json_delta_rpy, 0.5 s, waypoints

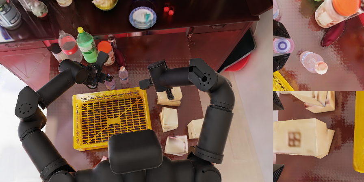R 455 -239 168, 3 -33 -94, 100 8 0, 103. L 571 122 173, 35 -24 -91, -56 -83 0, 31. Camera 17 -20 1313, 37 -2 -93, -9 -100 -2

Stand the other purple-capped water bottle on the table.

{"right": {"position": {"x": -0.1, "y": 0.1, "z": 0.0}}, "left": {"position": {"x": -0.1, "y": -1.3, "z": -11.4}, "rotation": {"roll": 0.0, "pitch": 0.1, "yaw": -0.1}, "grip": 0.23}}
